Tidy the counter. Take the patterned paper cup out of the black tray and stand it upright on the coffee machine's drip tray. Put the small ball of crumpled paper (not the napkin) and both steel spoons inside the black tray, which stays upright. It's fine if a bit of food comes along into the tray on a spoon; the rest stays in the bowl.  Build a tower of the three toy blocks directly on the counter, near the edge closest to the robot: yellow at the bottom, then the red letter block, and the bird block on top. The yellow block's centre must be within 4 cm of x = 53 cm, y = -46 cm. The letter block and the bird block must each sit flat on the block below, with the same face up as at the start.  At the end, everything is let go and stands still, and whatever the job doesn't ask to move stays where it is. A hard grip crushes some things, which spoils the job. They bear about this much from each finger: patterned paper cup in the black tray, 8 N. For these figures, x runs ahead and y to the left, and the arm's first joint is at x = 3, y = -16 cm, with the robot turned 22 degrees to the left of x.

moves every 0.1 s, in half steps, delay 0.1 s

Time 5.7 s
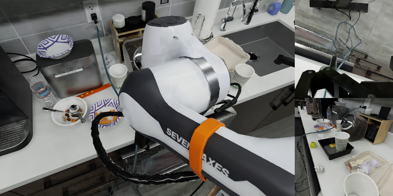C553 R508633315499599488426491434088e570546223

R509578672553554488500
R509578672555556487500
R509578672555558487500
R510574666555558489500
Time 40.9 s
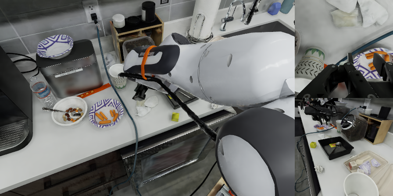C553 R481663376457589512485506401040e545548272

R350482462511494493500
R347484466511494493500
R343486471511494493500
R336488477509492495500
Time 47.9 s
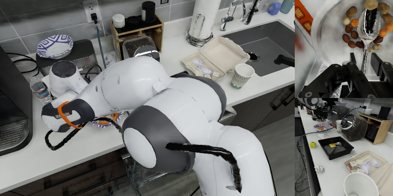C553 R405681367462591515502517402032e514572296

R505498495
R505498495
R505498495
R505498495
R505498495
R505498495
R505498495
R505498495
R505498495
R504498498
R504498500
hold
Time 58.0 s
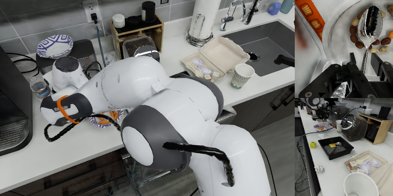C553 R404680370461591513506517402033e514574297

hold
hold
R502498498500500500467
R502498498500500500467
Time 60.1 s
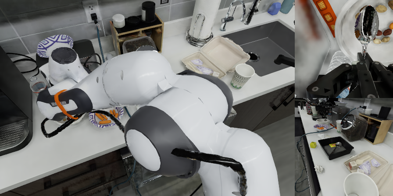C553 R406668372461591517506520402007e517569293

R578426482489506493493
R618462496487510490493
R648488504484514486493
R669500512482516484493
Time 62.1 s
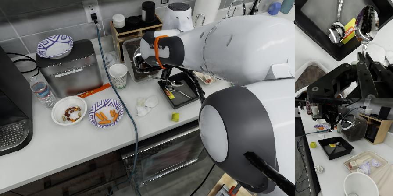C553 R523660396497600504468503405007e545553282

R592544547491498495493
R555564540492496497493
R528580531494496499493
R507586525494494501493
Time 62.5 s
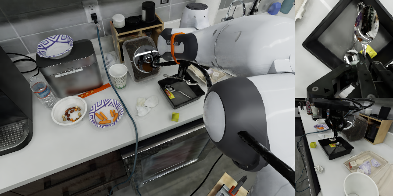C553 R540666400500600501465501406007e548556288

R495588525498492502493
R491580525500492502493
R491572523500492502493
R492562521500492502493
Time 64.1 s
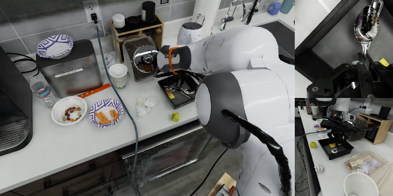C553 R540684403500600500468500405007e548563297

hold
hold
R500498496
R500498496
R500498496
R500498496
R502498496
R502498496
R502498496
R502498496
R502498496
R502498496
R502498496
R502498496
R500498496
R500498496
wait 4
R500498498500502500519
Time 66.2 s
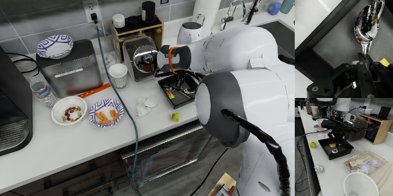C553 R539684403500600499468500405007e548564297

R500498498500502500519
R500500498500502500518
R500500498500500500510
hold
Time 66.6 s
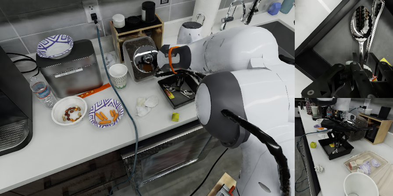C553 R539683403500600500468500405026e548563297

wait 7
R500486502
R500472502
R502438500500502500500
R504410498
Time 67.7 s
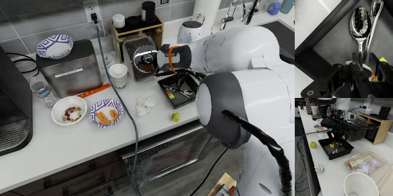C553 R540682403500600500468500405026e548562296

R521414489500514502540
R538426481500526502540
R572462463500546502539
R598492444500562502531
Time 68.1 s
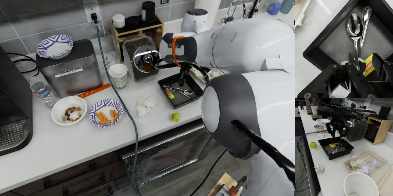C553 R545669401502600500459501409045e549557290

R618512425500576504522
R627518420503586506514
R618516425505584505505
R607512433507578505500
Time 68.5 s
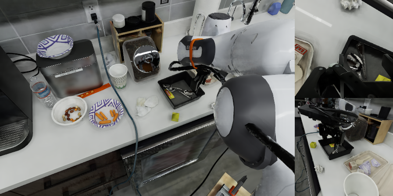C553 R562670391502600497431500428068e552554285

R584508448507566505500
R566506460508556503500
R544504477508542503500
R529502488508532503500
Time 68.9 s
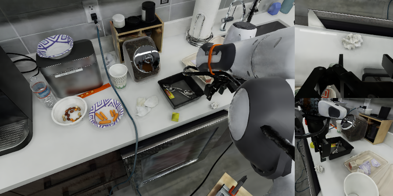C553 R578672380502600497410500456068e554551279

R514500498506522503500
R509500505506514503500
R503500510507510505500
R501500512507506505500
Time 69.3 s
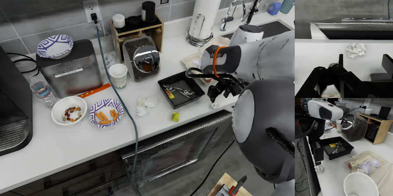C553 R580672378502600497407500462068e555550278

R500500514506506503500
R500500514506504503500
R498500514506504503500
R498500514506504503500
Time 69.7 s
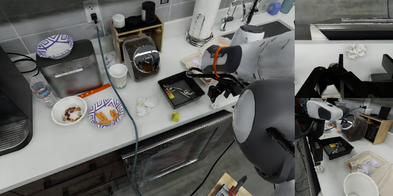C553 R581672378501600497407500464068e555550277

R499500512506502503500
R499500508
R498502504
hold
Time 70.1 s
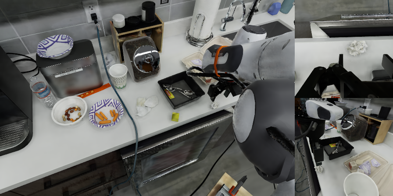C553 R581672379500600500406500466068e555550277

hold
hold
hold
hold
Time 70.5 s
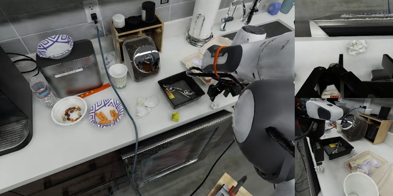C553 R580672379500600500406500465068e555550277

hold
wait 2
R500518502
R502536502
R502554504
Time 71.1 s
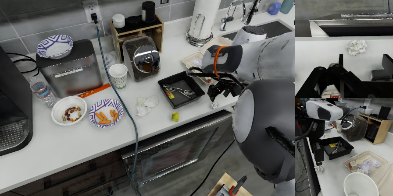C553 R580673379500600500407500464068e555550278

R503570506
R503572508
R503568508
R503558510
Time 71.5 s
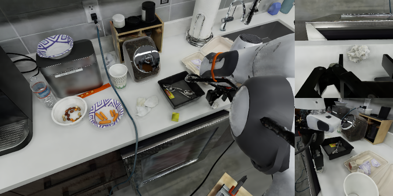C553 R581681379500600500407500464068e555552281

R501548510
R501534510
R501522508
R499514508
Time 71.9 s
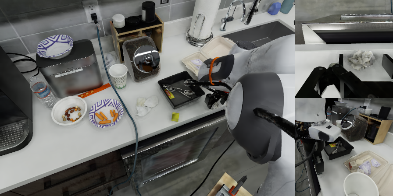C553 R581686379500600500407500465068e556554284

R499508508
R499508508
R499508508
R499508508
R499508508
R501504508
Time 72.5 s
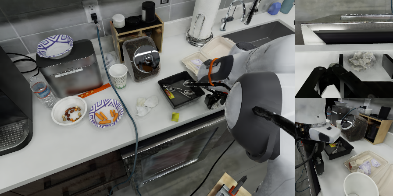C553 R581687379500600500407500464068e556554285

R501502508
R501500506
hold
hold
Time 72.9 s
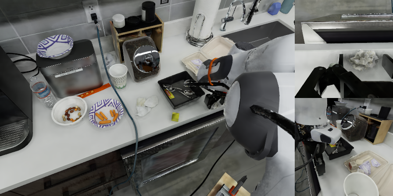C553 R581688380500600500407500464068e556555286

hold
hold
hold
R500498498498500500460
R500498498498502500460
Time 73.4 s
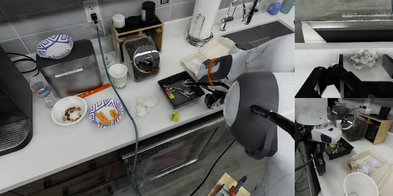C553 R581688380500600500407500464065e556555286

R500498498498502500460
R500500496498502500460
R500500496498502500460
R500500496498502500461
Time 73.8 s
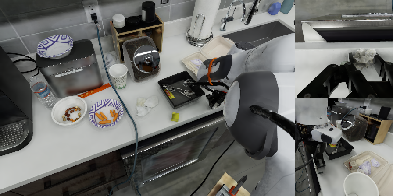C553 R581688380500600500407500464036e556555286

R500500496498502500465
R500498498500502500465
R500498500500502500465
hold
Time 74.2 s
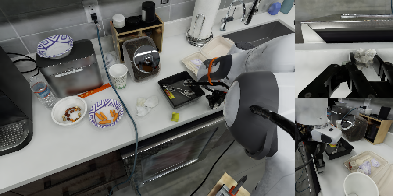C553 R581688380500600500407500464035e556555286

hold
hold
hold
R500484498
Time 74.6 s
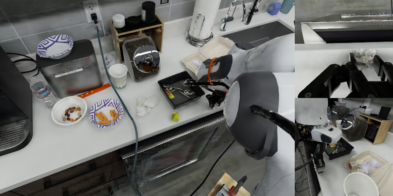C553 R581688380500600500406500465035e556554285

R500468498
R498432500
R498398498
R479388511502510498490
R464392520502520498490
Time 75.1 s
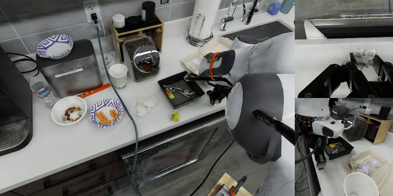C553 R580678382498600500406498467035e555553283

R429426545500536496490
R403458566498548496490
R383486585497558494490
R377504599497564494490
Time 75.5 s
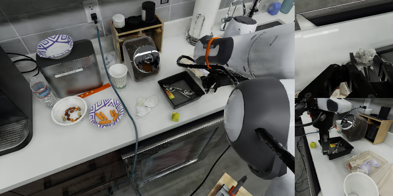C553 R569667388497600501401497485035e552552281

R385516602497564494490
R395520601497562494490
R420534586497552494490
R436544574497544494490
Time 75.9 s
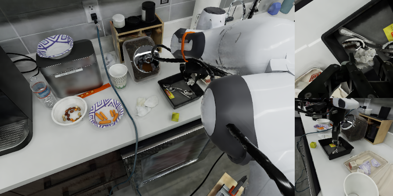C553 R548668402498600501402498521035e546557290

R466564552498528496490
R488578534498516496490
R501578522500508496490
R504570518
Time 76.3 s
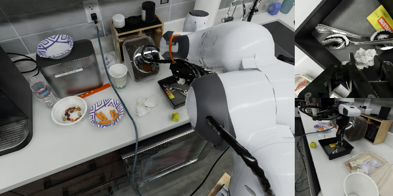C553 R543676407499600498405500531035e544563297

R504556518
R504544516
R502526516
R502514514
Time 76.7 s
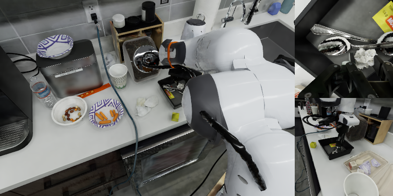C553 R543684407500600497405500533035e543567300

R502506514
R502504514
R502504514
R501506512
